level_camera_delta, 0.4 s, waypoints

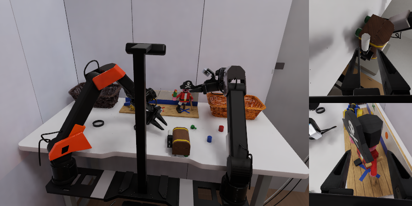R 213 373 1027, -90 29 32, 36 8 93, 57. L 44 464 779, 71 44 -55, 51 -86 -4, 26. Camera 520, 0 41 91, 100 -1 0

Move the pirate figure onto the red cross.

R469509509500499500501 L500500500500500500501
